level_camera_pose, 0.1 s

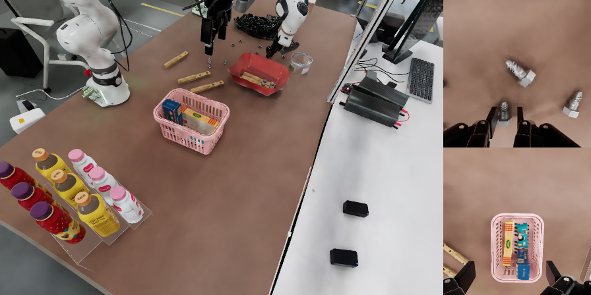R 6 392 662, -1 100 1, -39 0 -92, 91. L 352 831 1339, -21 93 29, -82 -1 -57, 30. Camera 852, 5 80 59, 100 -6 0
R502598415499600501461500408091 L588708585479593529418499443030

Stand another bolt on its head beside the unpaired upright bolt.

L590710585481594528419501442030
